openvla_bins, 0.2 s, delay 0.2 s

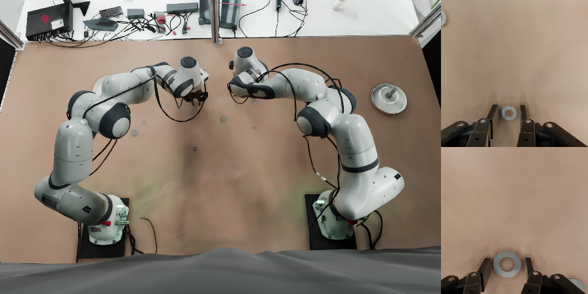R 105 -293 1474, 1 33 94, 100 -3 0, 48. L -132 -241 1454, 1 33 94, 100 -3 0, 31. Camera 1309, -1 -33 -95

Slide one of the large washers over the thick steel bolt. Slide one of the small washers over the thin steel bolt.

128 128 127 128 128 128 139 128 128 128 128 128 128 75
